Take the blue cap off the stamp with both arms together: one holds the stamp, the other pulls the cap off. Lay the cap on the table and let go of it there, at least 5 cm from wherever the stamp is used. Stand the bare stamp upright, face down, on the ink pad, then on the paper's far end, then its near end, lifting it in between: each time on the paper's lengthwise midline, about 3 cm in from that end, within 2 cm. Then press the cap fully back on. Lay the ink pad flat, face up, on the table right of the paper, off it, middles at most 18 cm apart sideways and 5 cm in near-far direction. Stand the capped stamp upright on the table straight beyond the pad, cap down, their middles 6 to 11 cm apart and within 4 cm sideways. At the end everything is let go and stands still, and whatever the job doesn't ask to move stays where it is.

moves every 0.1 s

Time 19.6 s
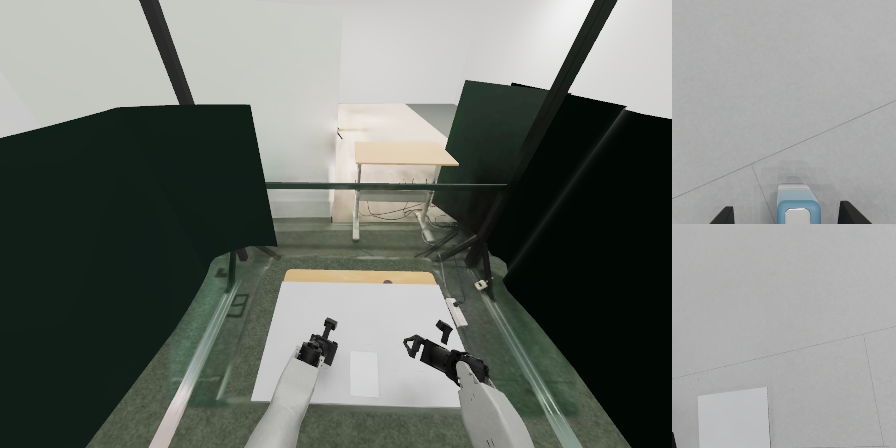C538 R566702341464570561583554487089e577656200 L492728353524582551590500457041e456656222 E500538

L502498501
L502498500
L502498500
L502498501
L502499500
hold
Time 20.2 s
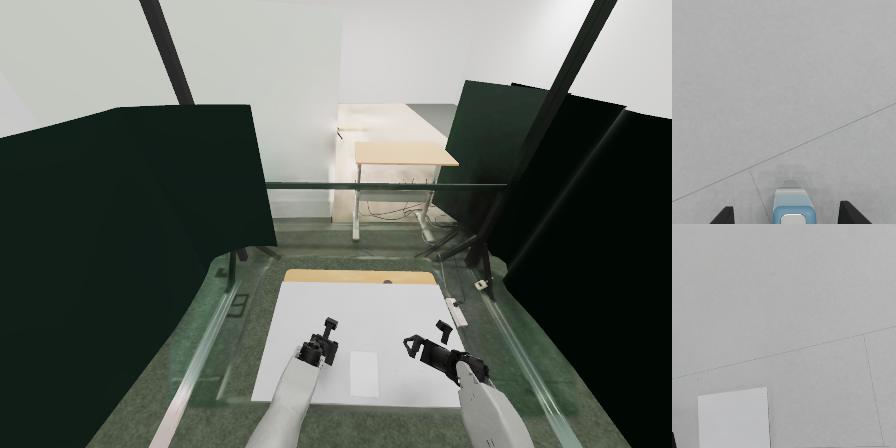C538 R566702341464570561583554487089e577656200 L492728353524582552590500457041e456656222 E500538

hold
hold
R492498498500499507495 L501499500500500500489
R483498496501498515495 L502499500500500500489
R480500493501498518493e515497495 L502500499500500500487
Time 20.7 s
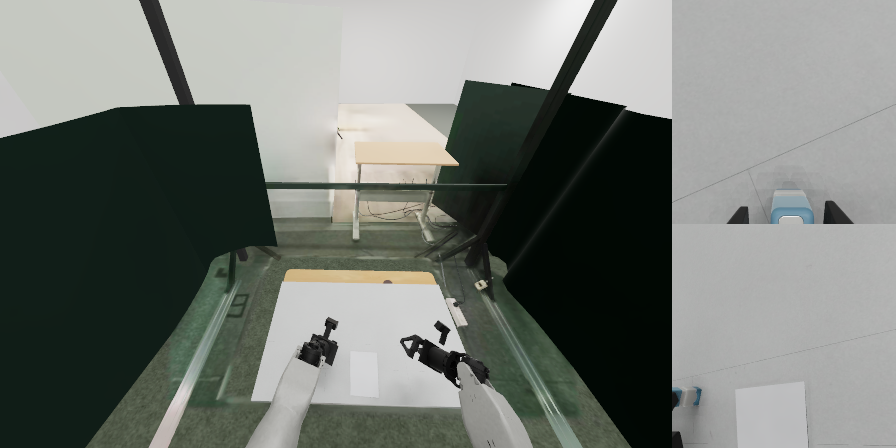C538 R561701341453563562574566489083e577655200 L493728353524582552590500457028e456656222 E500538

R482503492501498518495e521496494 L502500499500500500493
R486503492502497517492 L501500500500500500492
R488502494501498516494 L500500501500500500495
R482500494501498518492e517497500 L500500500500500500493
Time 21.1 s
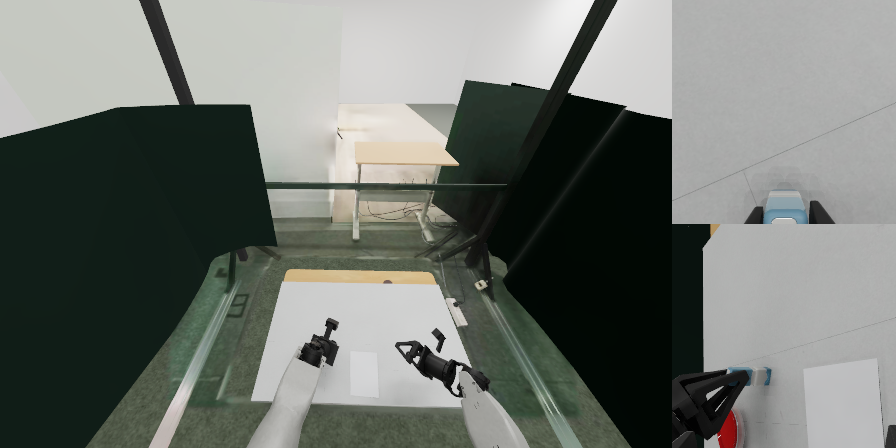C538 R553701338436545561553584494072e582655198 L493728353524582552590500457017e456656222 E500538

R480500494501498518495e522496501
R484502493501497516492 L500498501500500500491
R489501496502498516495 L500498501500500500492
R484499497502498517493e512498508 L500497500500500500487
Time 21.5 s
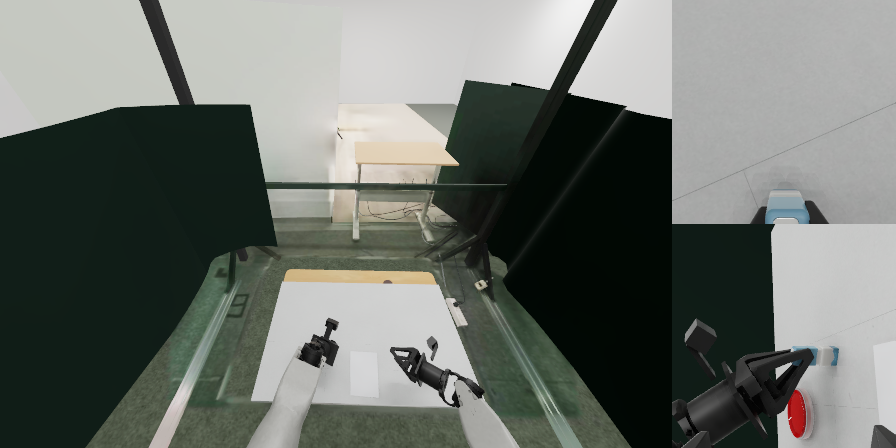C538 R545701335424525560529596497061e587654199 L493728353524582552590500457014e456656222 E500538

R481499497502498516495e514498511 L500496500500500500487
R486500498502497513493 L500485500500500500487
R491500501501499511500 L500474500
R488499503501499510495 L501472500499499494490
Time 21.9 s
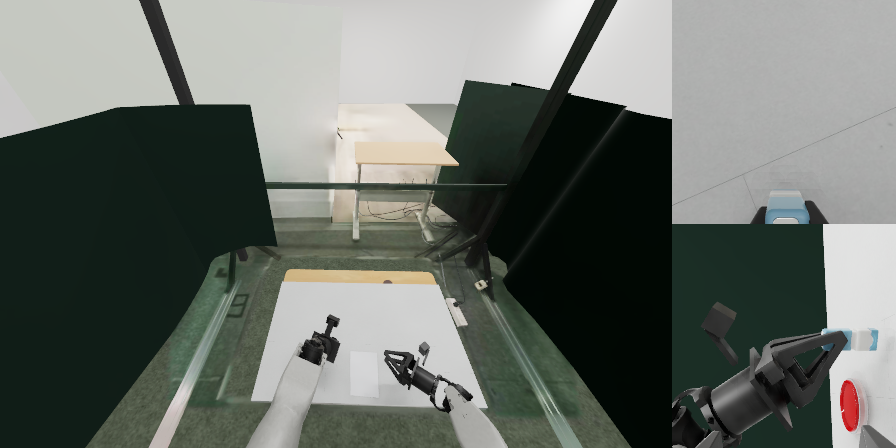C538 R539702334419508558510600500052e590654202 L494722354526581552590499457014e456656221 E500538

R485498501501498509500e509498512 L500478498498498490490
R486498503500498506500e512498512 L499487496496496486490
R494499505500499502500 L502492494495496483490
R500497508 L504494494495496482490
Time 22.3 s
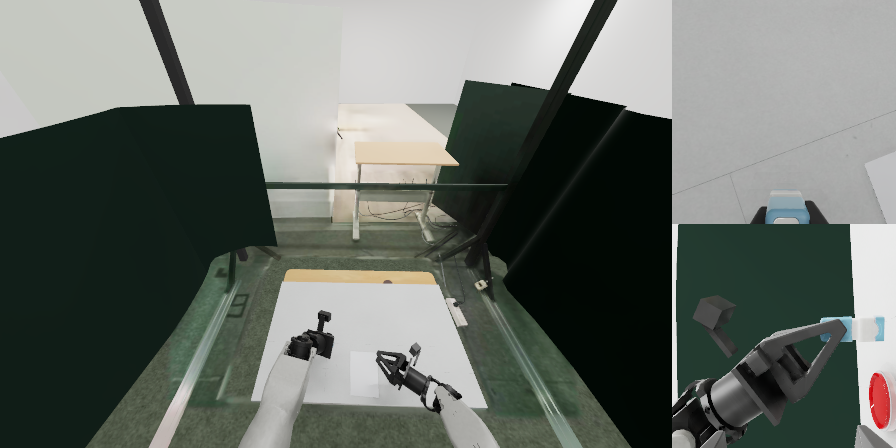C538 R533702334417501556501600500050e591654206 L493717353539577550590478463014e457656220 E500538

R494497506 L505493495496496482490
R491498506e507498509 L505493495496496481490
R491498506e509498510 L504493495495496481490
R494498506501499499495 L503495495495496482490
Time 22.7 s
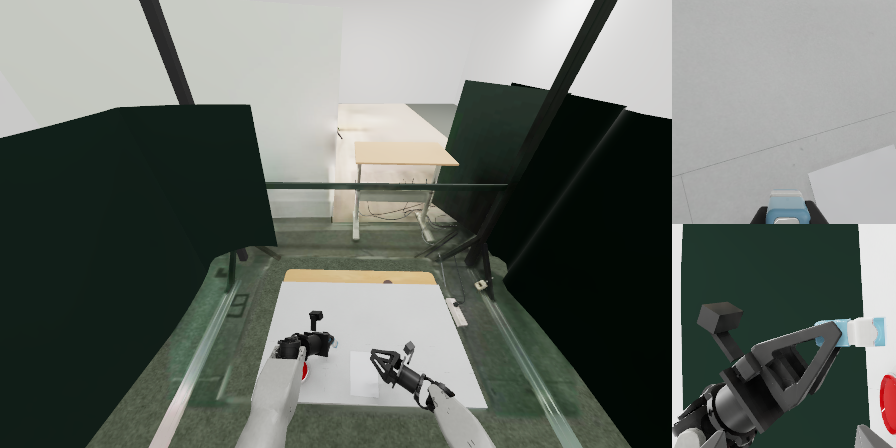C538 R528701335417500556500600500049e592654208 L495713352556567549583453470014e459657218 E500538

R499498508501500499495 L504494495495496482490
R495499507 L504494495495496482490
R493498506 L504494495495497481490
R490498505e503499508 L504494495495497481490e498499499
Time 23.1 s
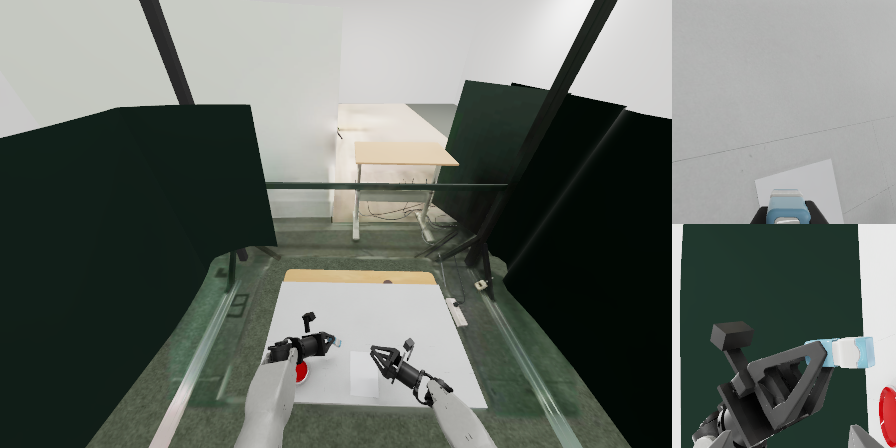C538 R527701338418500557500600500045e591654210 L496710351569553549569431477014e462657218 E500538

R489498505e504498508 L503494496495496482490e496499499
R493498506 L501494496495496483490
R498498508 L500495495495496482490
R495498507 L501495495495496481490
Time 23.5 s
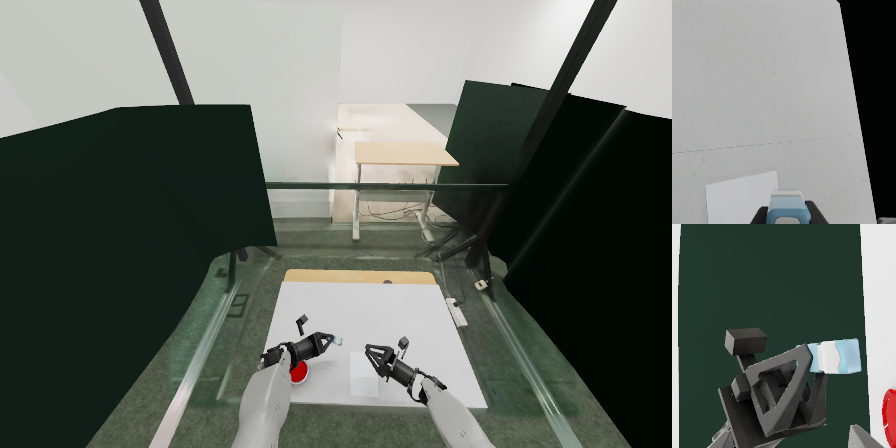C538 R524701339417500556500600500045e591655213 L496708350578537552550415486014e462657218 E500538

R492498506 L506494494495497481490e498499498
R491498506500500500495 L506493495495496481490e495499498
R490497506500500500495 L501494496495496483490
R491498506e501499508 L496496496495496483490
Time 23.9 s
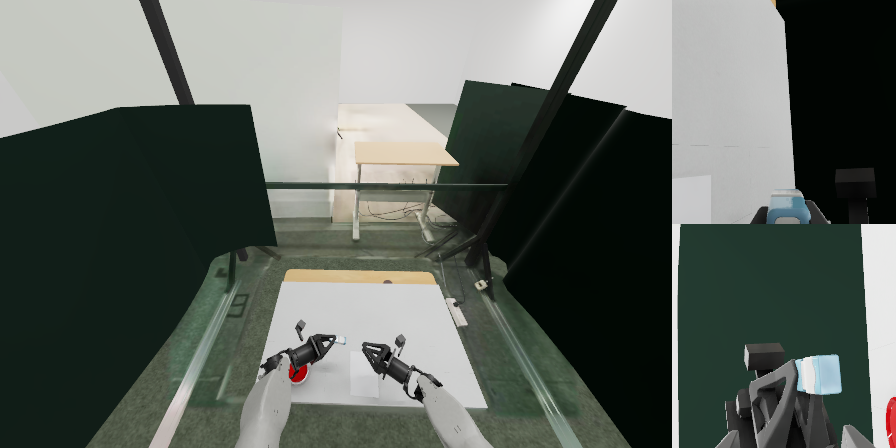C538 R521701341418500557500600500040e589655214 L498705349582519555526404493014e463657218 E500538

R491498505e502498508 L500493496495496481490e497499499
R496498504 L505495496497498489490e490499498
R499499506 L503498496498499492490
R497499506 L494498498497497490490
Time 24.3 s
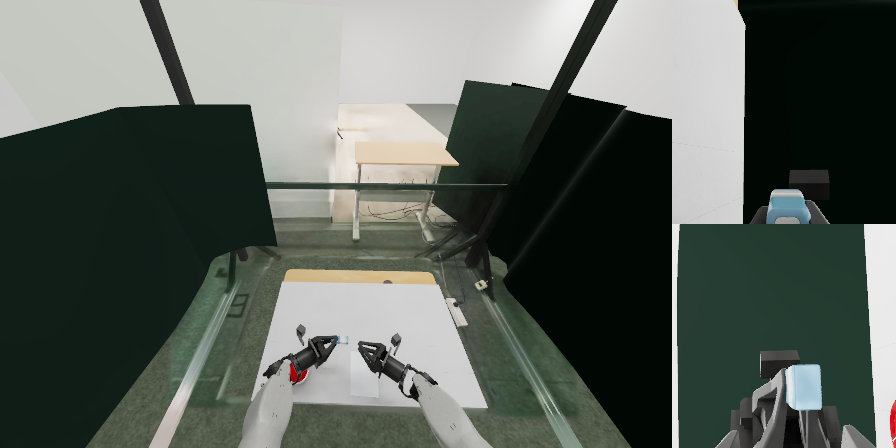C538 R518702342417500556500600500040e589655216 L499703348582506557509400498014e462657217 E500538

R497498505 L496496499497498490490e490499499
R495497505 L503497498499500495490e484499499
R493498504 L500500498500500499490
R494498504 L491500501
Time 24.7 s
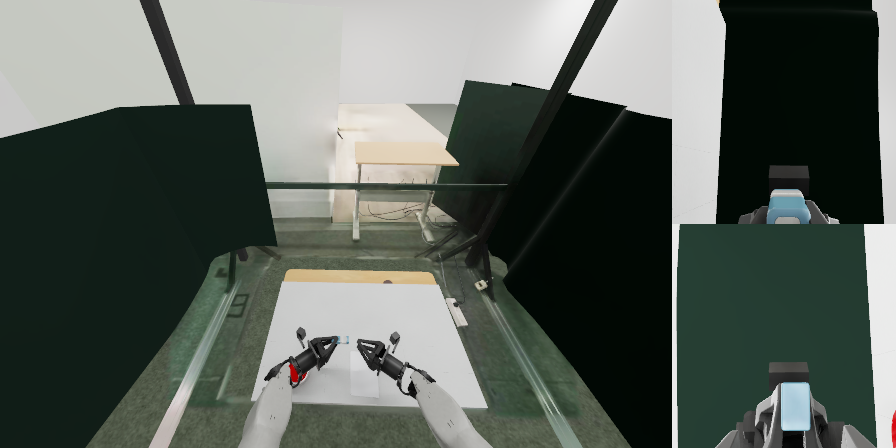C538 R517701343418500557500600500040e588655217 L500702347582501558501400500014e459657217 E500538

R496498502 L495499500e488498500
R499499501 Le489498500
R499499501 L498500499
L495499501
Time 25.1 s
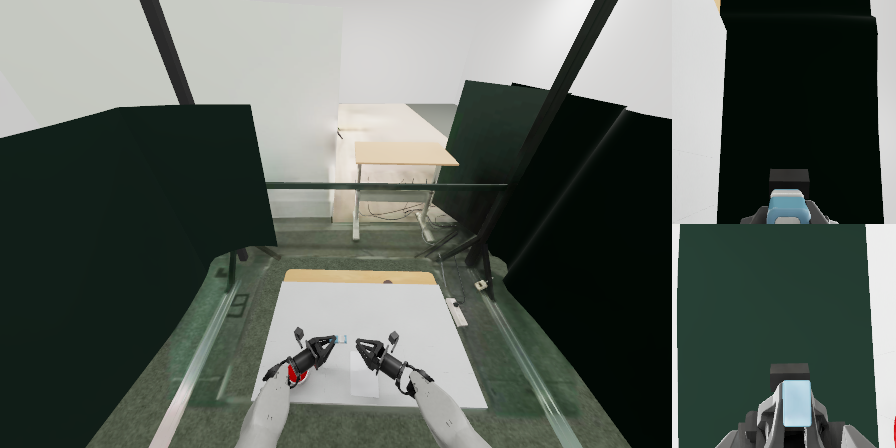C538 R516701343418500557500600500040e588655217 L498703348581501559501400500014e457657217 E500538

L501498500
L503498499
L501498500
hold
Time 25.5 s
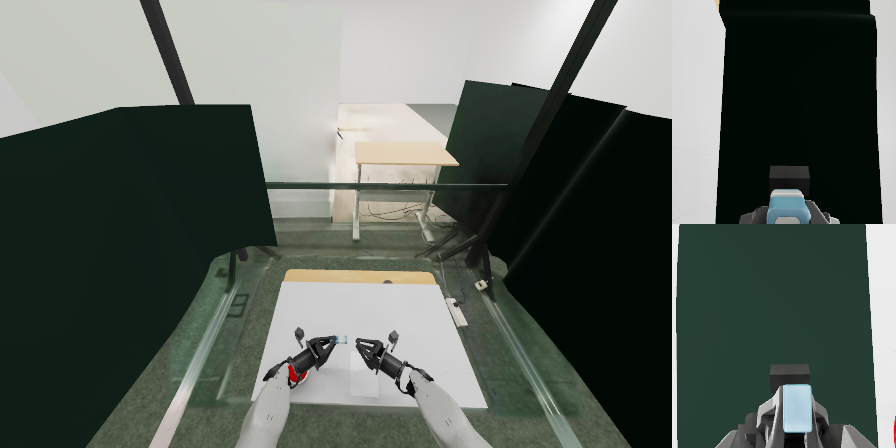C538 R516701344418500557500600500040e588655218 L499702347581500558501400500014e456656217 E500538

hold
R494500504500500500491
R489500506500500500491
R486498507
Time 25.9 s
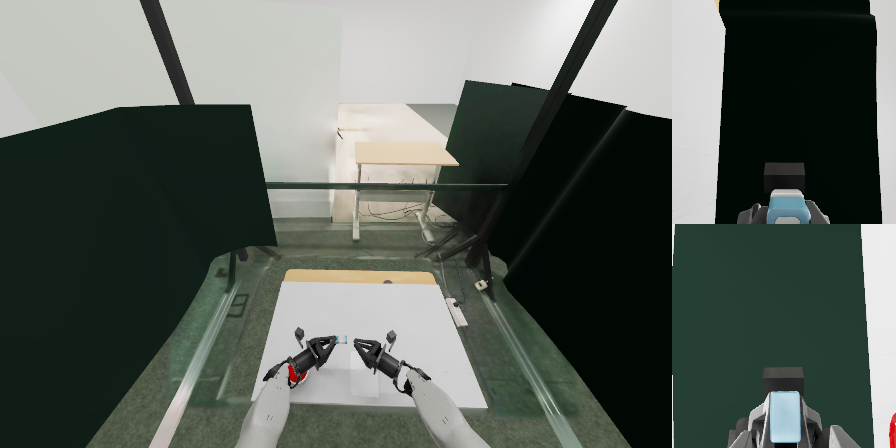C538 R514702345418501557501600500030e586655219 L499702347581500558500400500014e456656217 E500538

R492497505
R494498504500500501495
R495500504500500500495
R494500503
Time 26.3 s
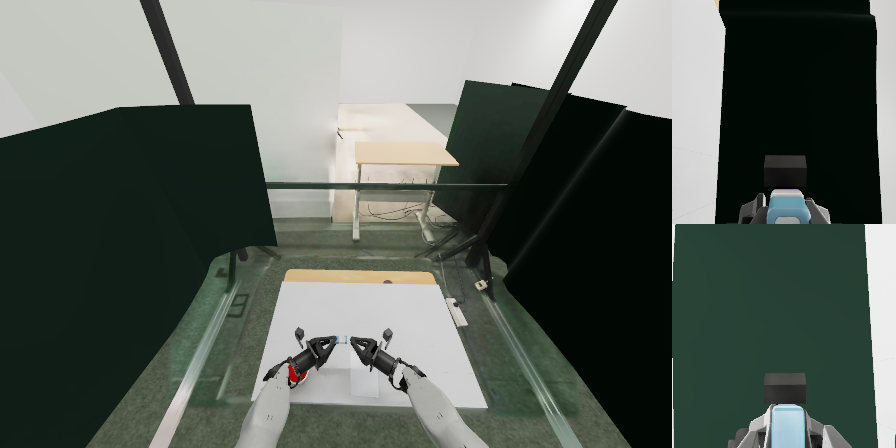C538 R511702346418500557501600500025e584655221 L499702347581500558500400500014e456656217 E500538

R492498504
R492498504
R493499504
R496498502
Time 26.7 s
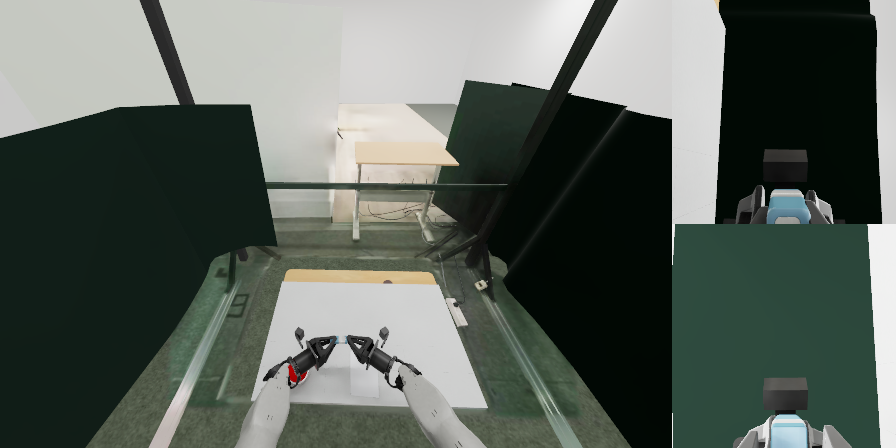C538 R509702348418500557500600500025e582656223 L499702347581500558500400500014e456656217 E500538

R499498501
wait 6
R499499500
R497499500
R497498500
R496498500
R497499500500500500492
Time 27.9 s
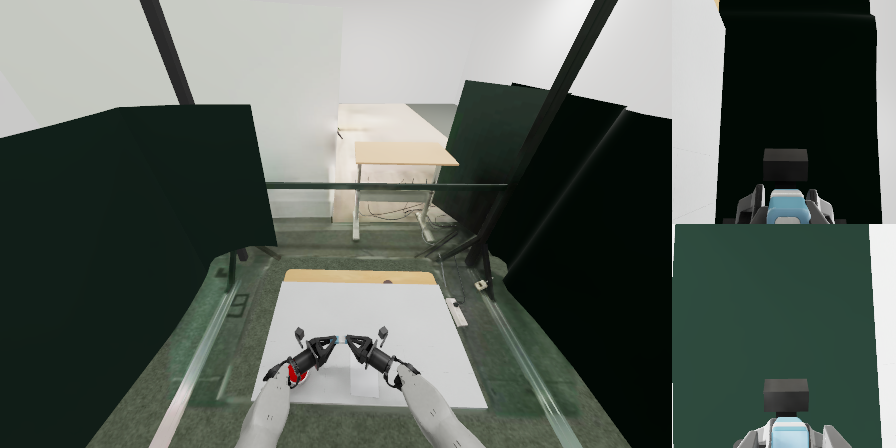C538 R508702348418500557500600500023e582656223 L499702347581500558500400500014e456656217 E500538

R498499500500500500492
R498499500500500500492
R498499500
R498498500500500500493
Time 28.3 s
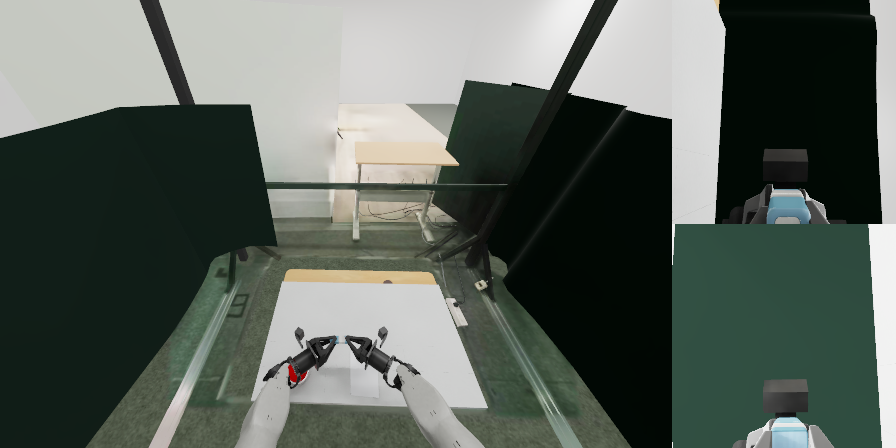C538 R508702348418500557500600500014e582656223 L499702347581500558500400500014e456656217 E500538

R498499500500500500494
R499499500500500500495
R499498500500500500495
R499498500500500500495
hold
R503499499
R507499499
R510500500 Le486498501
R512499500 Le482497501
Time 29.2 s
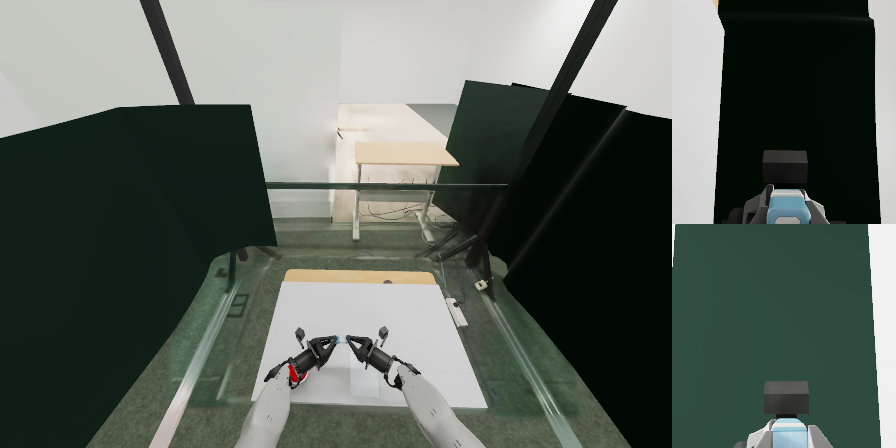C538 R509702348418500557501600500013e583656223 L500703347581500559500400500014e455656217 E500538

R521500500 L497499499
R530499501501500499490 L496499501
R533502499503497493490 L495500498503503506490
R532506498505495487490 L492501495506507512490e458493505
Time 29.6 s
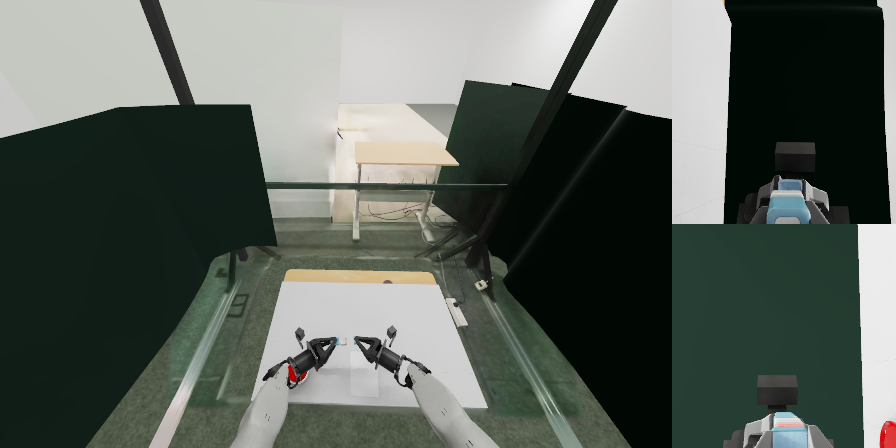C538 R517703347416504554507600503013e589655223 L500704346583504555505400498014e449656217 E500538

R527505498507493484490 L483501495508508515490e449490506
R524504498508493483490 L474499499510507517490e449488508
R524502500509493484490 L474499499510507517490
R525503500508493484490 L480499496509508516490
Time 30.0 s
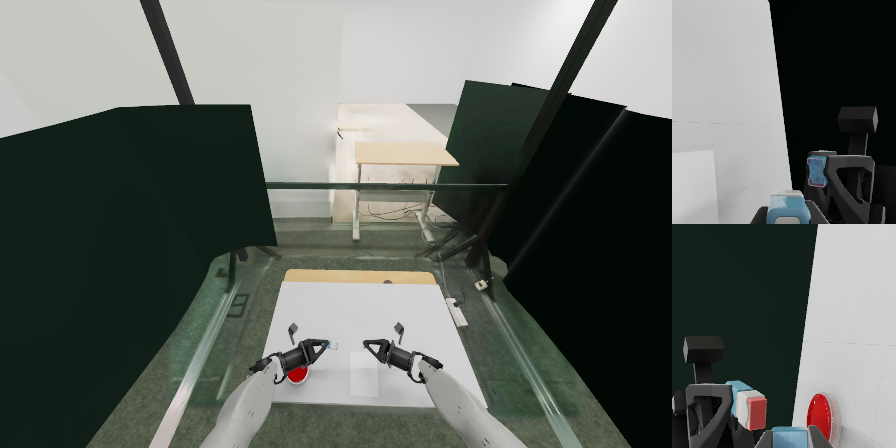C538 R525706345413518546528595516013e600652225 L491705344586518547528405485014e433652219 E500538

R525504499508493483490 L486500494508509515490
R525503499508493483490 L486500494508508515490
R525503499508493483490 L483499496509508515490
R525503500508493483490 L482500495509508516490e465484505
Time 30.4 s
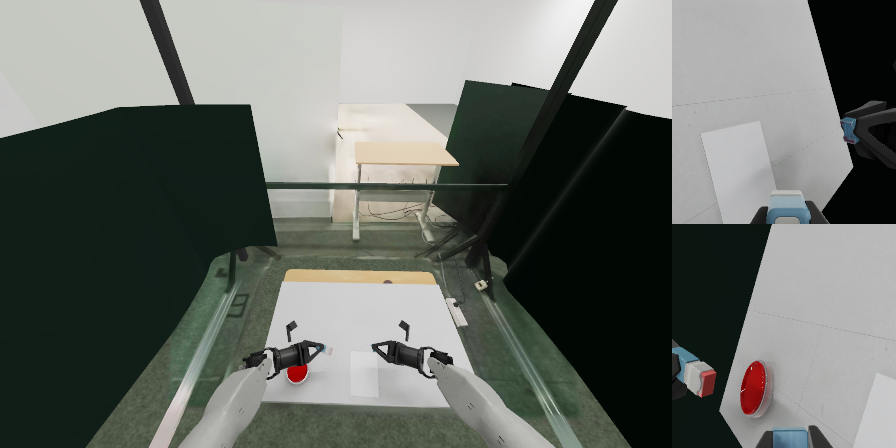C538 R533709344415534539547583530013e610648227 L487706341586532539545416470014e423649220 E500538

R525503500509492483490 L482501495509508516490
R525503500509492483490 L482500495509508516490
R526502500508493483490 L482500496509508516490
R525502500508493484490 L484499495509508515490
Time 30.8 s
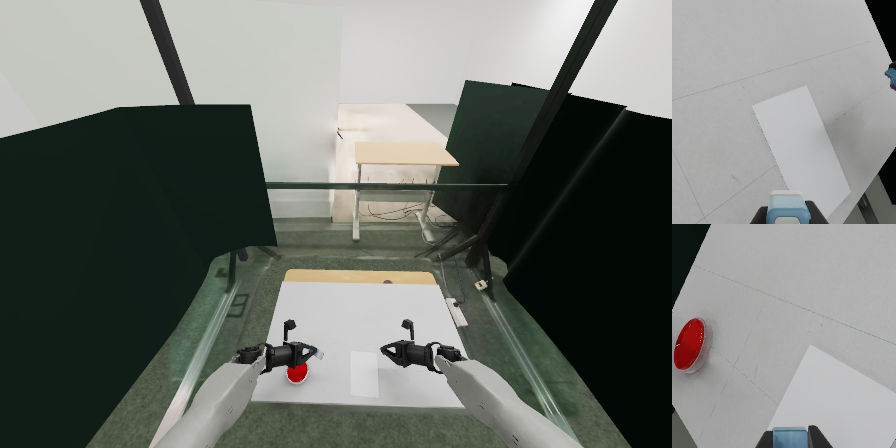C538 R541712343420550534561566545013e619643230 L481708339582547533558433454014e412644222 E500538

R524502499508493484490 L484500494508508515490
R524503499508493483490 L483501494508508515490
R524502499508493483490 L483501494509508515490
R524502500508493484490e516489501 L484500494509508515490
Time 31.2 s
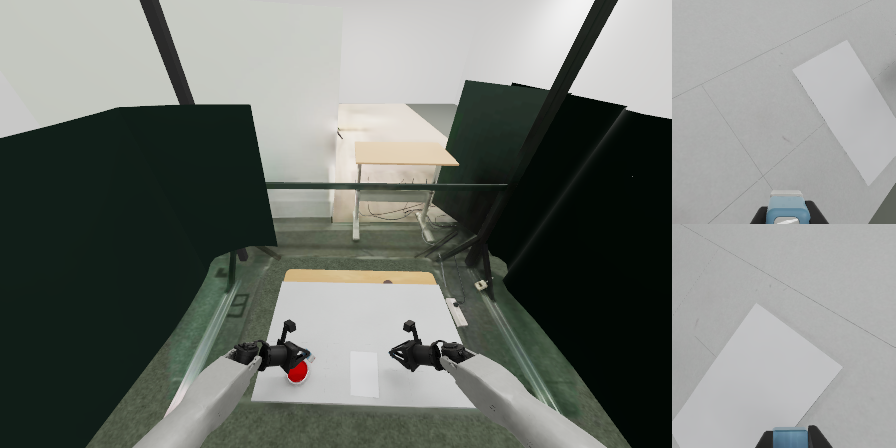C538 R549714341431564532568544558013e627639231 L474709337573561531565453440014e404639223 E500538

R524501500509492484490e515489501 L484500493508508515490
R522503498508492484490 L485500494508508515490
R523503498508493484490 L484500494509508515490
R524502500508493483490 L484500494509508515490
